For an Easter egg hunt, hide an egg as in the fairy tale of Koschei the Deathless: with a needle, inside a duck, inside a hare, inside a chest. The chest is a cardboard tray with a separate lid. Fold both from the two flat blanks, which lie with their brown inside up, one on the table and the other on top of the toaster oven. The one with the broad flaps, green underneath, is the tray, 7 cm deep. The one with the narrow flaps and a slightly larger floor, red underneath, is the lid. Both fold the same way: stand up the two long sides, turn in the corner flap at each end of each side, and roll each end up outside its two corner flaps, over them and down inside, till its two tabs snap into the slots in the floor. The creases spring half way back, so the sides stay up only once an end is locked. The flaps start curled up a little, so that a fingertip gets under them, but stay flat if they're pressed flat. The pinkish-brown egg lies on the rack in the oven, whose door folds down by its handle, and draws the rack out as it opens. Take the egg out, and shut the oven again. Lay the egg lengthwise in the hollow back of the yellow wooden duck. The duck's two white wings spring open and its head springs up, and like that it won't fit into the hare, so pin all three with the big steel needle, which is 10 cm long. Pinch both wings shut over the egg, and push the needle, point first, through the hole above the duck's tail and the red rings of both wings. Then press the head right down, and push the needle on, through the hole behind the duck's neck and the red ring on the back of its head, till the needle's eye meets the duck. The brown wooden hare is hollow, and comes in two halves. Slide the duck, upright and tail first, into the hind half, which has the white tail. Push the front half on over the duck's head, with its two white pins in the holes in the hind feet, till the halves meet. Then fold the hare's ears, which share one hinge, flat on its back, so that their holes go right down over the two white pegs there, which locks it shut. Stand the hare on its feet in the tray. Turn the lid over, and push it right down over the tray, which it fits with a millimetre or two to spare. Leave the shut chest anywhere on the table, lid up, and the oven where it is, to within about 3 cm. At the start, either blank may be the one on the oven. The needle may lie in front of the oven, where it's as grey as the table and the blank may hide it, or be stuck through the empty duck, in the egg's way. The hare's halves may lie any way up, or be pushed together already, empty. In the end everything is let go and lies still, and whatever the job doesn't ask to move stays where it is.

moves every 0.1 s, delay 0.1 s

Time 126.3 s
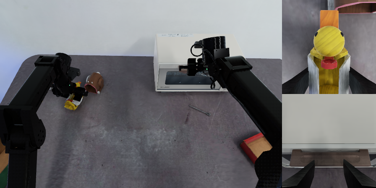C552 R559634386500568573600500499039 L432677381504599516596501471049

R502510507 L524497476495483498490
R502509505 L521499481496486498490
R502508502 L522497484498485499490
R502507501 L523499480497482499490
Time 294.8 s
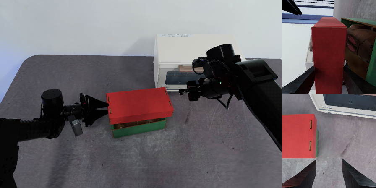C552 R548631350480586547597512519036 L475653352597510521491599494040

hold
hold
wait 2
L499504499498500500490
L498508500497499500490
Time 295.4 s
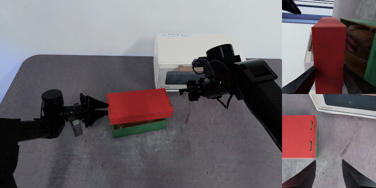C552 R548631350480586547597512519036 L475654352597510521491599492040

L498511500496499500490
L498511500497499500490
L497506499
L496502498
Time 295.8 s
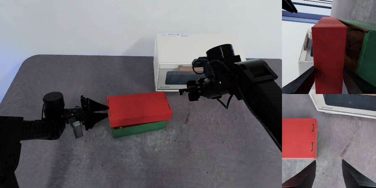C552 R548631350480586547597512519036 L475658352597511521491599487040

L496500497
L497499495
L498500496504501500490
L499503498507501501490
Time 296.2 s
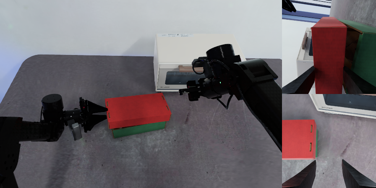C552 R548631350480586547597512519036 L473659351597512522491599486040

L499504498509501501490
L499505499509501501490
L499506500506501500490
L499507500504501500490
